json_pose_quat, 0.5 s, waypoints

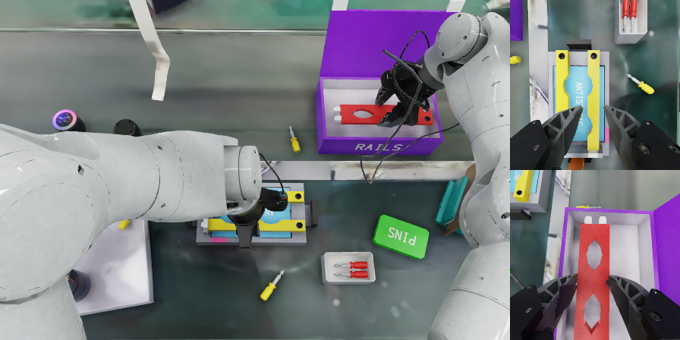R 557 -291 96, 1 35 -94, 100 1 1, 48. L 305 -2 94, 1 -18 -98, -100 0 -1, 33. Camera 96 -2 859, 38 0 -92, 1 -100 1
{"right": {"position": [0.557, -0.291, 0.096], "rotation": [0.121, -0.693, -0.700, -0.127], "gripper": 0.048}, "left": {"position": [0.305, -0.002, 0.094], "rotation": [0.060, 0.706, -0.703, 0.065], "gripper": 0.033}}

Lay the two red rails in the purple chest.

{"right": {"position": [0.557, -0.291, 0.052], "rotation": [0.122, -0.694, -0.698, -0.125], "gripper": 0.037}, "left": {"rotation": [0.061, 0.706, -0.702, 0.065], "gripper": 0.032}}
